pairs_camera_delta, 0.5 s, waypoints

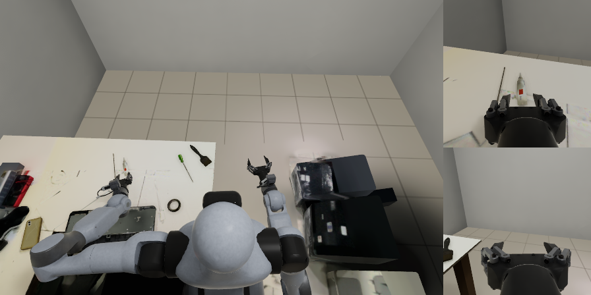R 193 56 1333, -17 -67 73, 98 -15 9, 90. L -557 151 1364, -27 -39 88, 95 -27 17, 52. Camera 1266, -1 -55 -83

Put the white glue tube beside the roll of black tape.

L: position x=-15 y=-29 z=+39 rotation rx=+0.1 ry=-0.3 rz=-0.4 grip=+1
